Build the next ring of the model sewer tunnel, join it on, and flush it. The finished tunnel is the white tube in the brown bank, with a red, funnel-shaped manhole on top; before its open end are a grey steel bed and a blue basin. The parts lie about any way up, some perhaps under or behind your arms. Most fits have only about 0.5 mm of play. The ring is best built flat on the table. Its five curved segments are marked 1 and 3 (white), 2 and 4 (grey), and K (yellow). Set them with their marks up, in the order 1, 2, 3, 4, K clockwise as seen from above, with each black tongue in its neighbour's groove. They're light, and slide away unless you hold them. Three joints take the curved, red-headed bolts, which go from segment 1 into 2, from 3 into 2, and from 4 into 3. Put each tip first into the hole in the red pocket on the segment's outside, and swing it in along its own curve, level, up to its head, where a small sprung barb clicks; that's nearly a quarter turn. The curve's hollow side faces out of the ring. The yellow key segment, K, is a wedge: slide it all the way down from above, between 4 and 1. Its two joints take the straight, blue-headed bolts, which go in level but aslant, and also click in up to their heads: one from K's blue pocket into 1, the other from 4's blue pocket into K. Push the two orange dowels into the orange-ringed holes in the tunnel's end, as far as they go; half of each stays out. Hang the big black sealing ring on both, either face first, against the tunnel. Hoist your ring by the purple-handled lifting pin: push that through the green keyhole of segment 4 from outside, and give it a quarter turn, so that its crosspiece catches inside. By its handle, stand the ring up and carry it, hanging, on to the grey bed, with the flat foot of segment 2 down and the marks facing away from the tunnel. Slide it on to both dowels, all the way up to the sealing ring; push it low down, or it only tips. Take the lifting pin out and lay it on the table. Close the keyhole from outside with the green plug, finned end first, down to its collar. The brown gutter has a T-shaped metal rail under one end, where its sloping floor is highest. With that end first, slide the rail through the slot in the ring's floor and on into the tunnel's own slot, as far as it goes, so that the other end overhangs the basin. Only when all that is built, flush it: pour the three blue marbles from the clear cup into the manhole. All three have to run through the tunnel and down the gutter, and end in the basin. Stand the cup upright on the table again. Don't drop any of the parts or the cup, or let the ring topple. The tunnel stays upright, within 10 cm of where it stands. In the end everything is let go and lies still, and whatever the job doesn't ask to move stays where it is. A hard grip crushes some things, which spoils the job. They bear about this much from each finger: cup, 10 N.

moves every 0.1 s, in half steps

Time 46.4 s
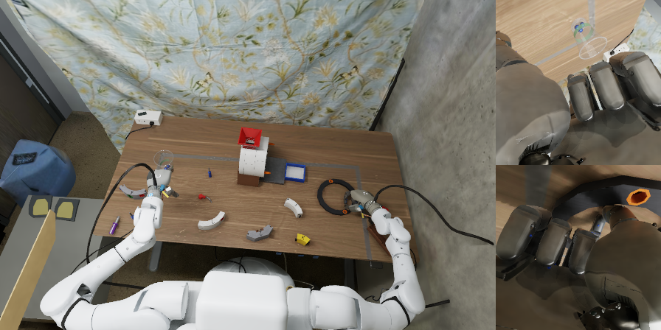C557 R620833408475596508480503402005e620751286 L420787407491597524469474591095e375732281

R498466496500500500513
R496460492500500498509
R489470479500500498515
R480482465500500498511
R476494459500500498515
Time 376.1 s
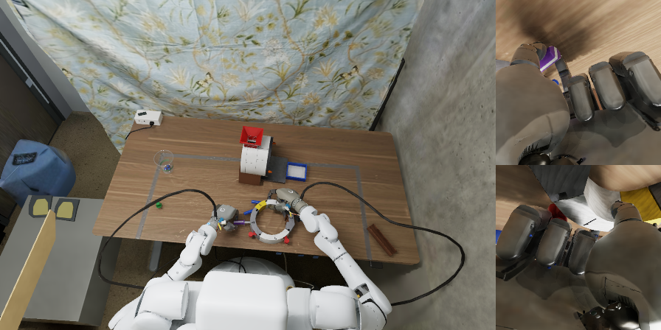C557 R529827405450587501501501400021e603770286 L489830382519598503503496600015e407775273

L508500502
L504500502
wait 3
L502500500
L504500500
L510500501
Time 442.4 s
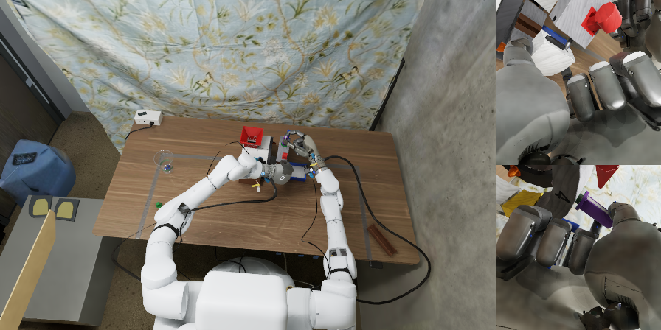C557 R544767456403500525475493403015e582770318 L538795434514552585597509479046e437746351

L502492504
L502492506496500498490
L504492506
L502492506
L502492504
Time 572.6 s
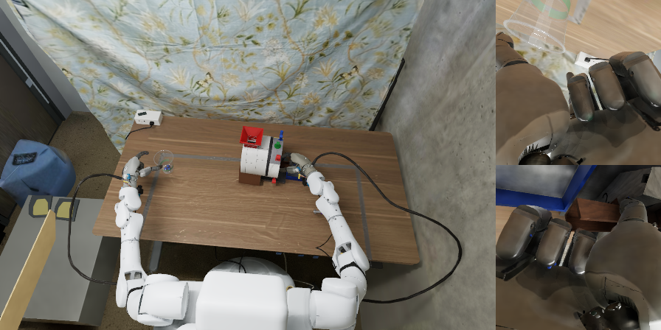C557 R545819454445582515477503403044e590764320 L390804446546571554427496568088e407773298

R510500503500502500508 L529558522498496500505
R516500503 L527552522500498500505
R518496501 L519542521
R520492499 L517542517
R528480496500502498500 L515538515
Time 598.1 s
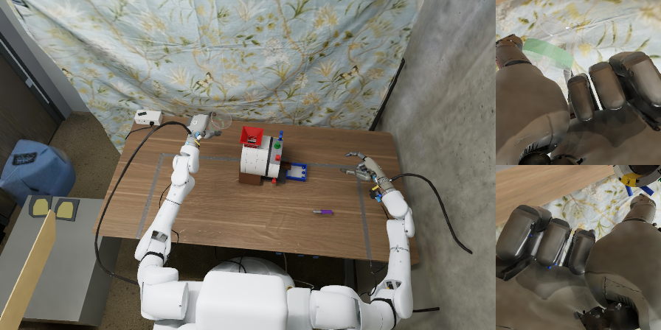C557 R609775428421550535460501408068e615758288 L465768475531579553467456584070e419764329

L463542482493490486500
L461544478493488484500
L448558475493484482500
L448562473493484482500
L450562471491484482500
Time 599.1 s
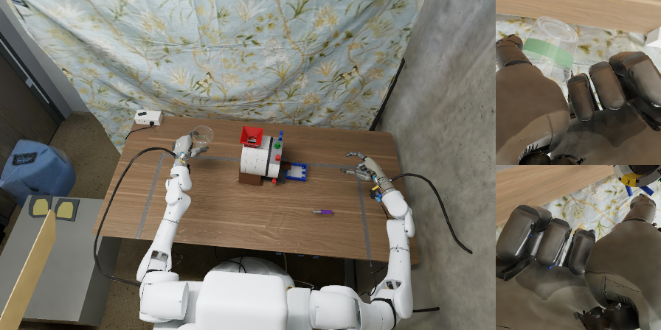C557 R609775428421550535460501408068e615758288 L445790465541574553440478577070e421774314

L463544480493490490500
L463542480493490490500
L459546478495486486500
L450558475493484484500
L454568473491486484500
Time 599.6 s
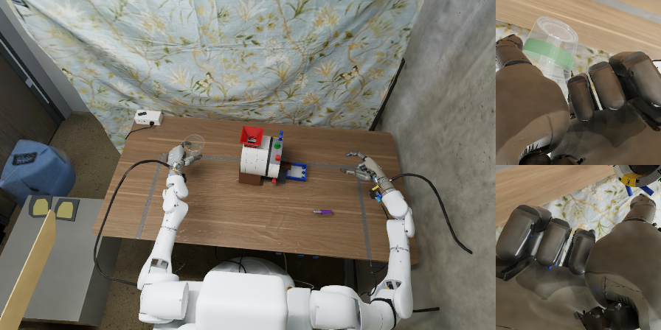C557 R609775428421550535460501408068e615758288 L436802460544572554431489571070e421777308

L455568477493486486500
L465552482495490490500
L477556485496494494500
L481554491498496496500
L488546493
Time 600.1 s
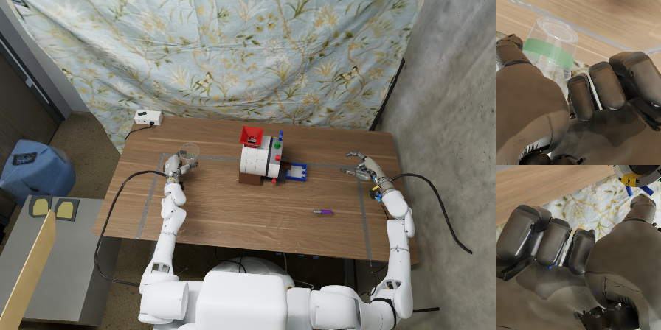C557 R609775428421550535460501408068e615758288 L431815456545571554426496567070e423778305

L490540495
L494534498
L496534500
L498524502
L500518502
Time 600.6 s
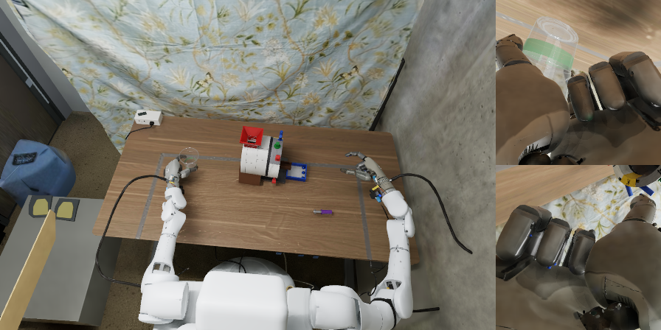C557 R609775428421550535460501408068e615758288 L430822456545571554426496567070e424778306

L500516500
L500516500
L500514500
L500512502
L500510502
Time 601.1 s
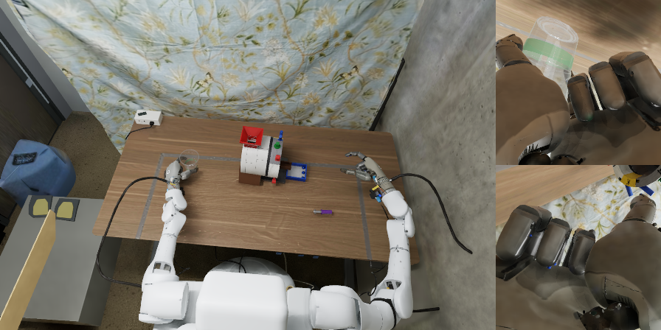C557 R609775428421550535460501408068e615758288 L429826456545571554426496567070e425778307

L500506500
hold
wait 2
L500502500500498498513
L500502500500498498513
L500502500500500500506
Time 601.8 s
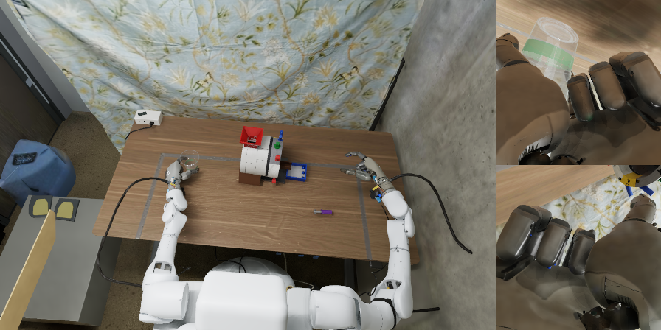C557 R609775428421550535460501408068e615758288 L430826456545571554425497567079e425778307

hold
hold
hold
L498498500500500500514
L498498500500500500514
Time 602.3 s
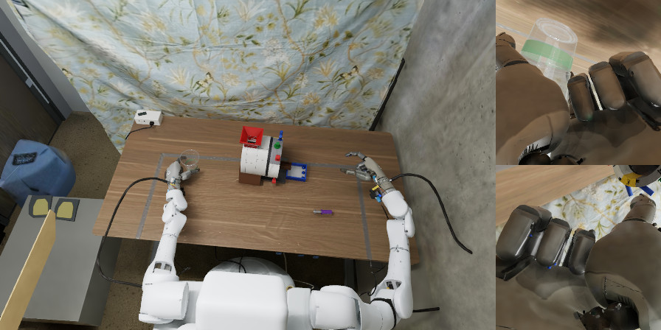C557 R609775428421550535460501408068e615758288 L430826456545571554425496567088e425778307

L498498500500500500508
hold
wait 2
L494498492
L487496485
L474496469
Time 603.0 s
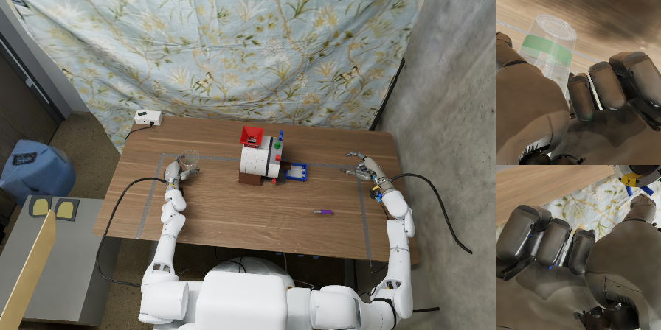C557 R609775428421550535460501408068e615758288 L429825454545571554426496567092e424779305

L466496458
L459492452
L459488450
L457472446
L455460444
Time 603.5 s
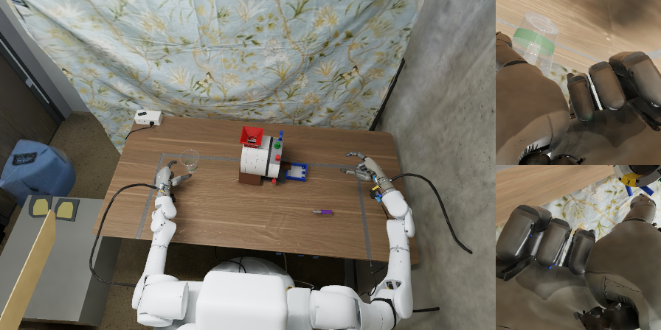C557 R609775428421550535460501408068e615758288 L420820444546571554426497567092e418779293

L449440441
L446430439
L446422437
L446422437
L446422435
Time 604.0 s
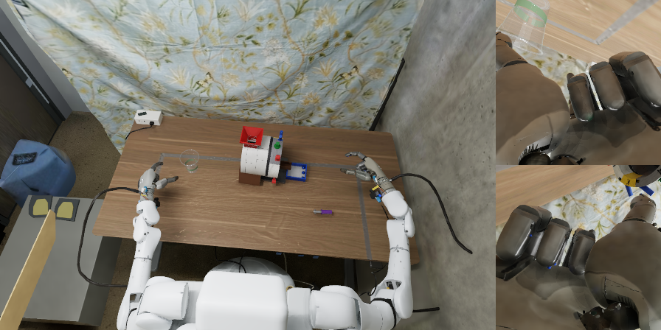C557 R609775428421550535460501408068e615758288 L408801430546571554426497567092e410777279

L444420437
L464452460
L483484483e485488483
L498504494e492494494
L500504498
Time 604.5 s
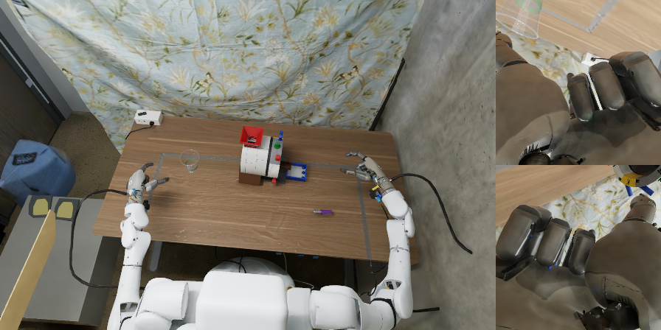C557 R609775428421550535460501408068e615758288 L402793423545571554425496566092e406774272

L502504498
L502504498
hold
hold
hold
hold
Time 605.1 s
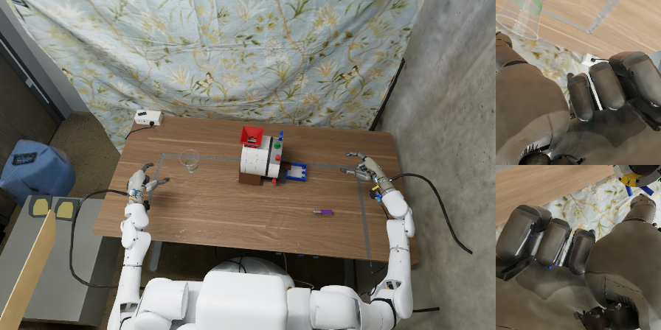C557 R609775428421550535460501408068e615758288 L402794423545571554425497567092e406773272

hold
hold
hold
hold
hold
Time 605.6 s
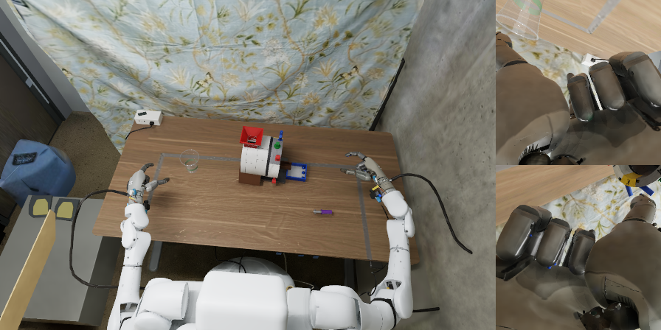C557 R609775428421550535460501408068e615758288 L402794423545571554425497567092e406773272

hold
hold
hold
hold
hold
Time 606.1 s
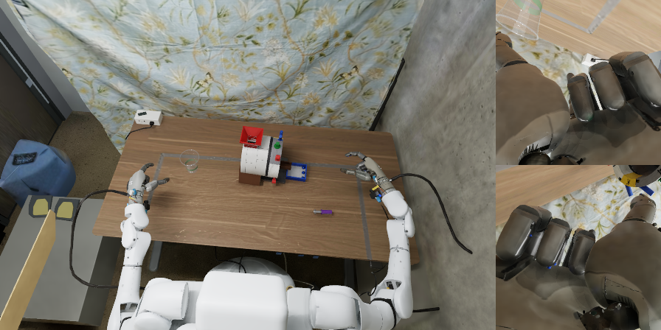C557 R609775428421550535460501408068e615758288 L402794423545571554425497567092e406773272

done
